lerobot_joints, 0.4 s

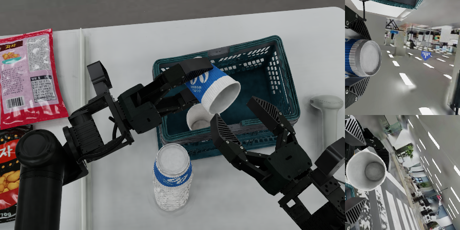R joints 13 -40 13 -126 -53 -2 0, 450 -125 333, 86 51 -4, 45 -79 -42, 90. L joints -37 3 -5 -59 97 68 -10, 519 -101 326, 35 -92 17, 8 21 97, 62. Camera 132 6 1170, 34 -3 -94, -9 -100 0
{"right_j1.pos": 13.2, "right_j2.pos": -40.0, "right_j3.pos": 12.6, "right_j4.pos": -125.7, "right_j5.pos": -53.4, "right_j6.pos": -1.9, "right_j7.pos": -0.3, "right_grip.pos": 91, "left_j1.pos": -36.9, "left_j2.pos": 2.5, "left_j3.pos": -5.2, "left_j4.pos": -59.4, "left_j5.pos": 96.9, "left_j6.pos": 67.6, "left_j7.pos": -9.5, "left_grip.pos": 63}

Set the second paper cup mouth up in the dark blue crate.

{"right_j1.pos": 6.8, "right_j2.pos": -37.2, "right_j3.pos": 15.4, "right_j4.pos": -122.5, "right_j5.pos": -53.0, "right_j6.pos": 0.6, "right_j7.pos": -0.9, "right_grip.pos": 83, "left_j1.pos": -36.9, "left_j2.pos": 2.5, "left_j3.pos": -5.2, "left_j4.pos": -59.4, "left_j5.pos": 96.9, "left_j6.pos": 67.6, "left_j7.pos": -9.5, "left_grip.pos": 61}
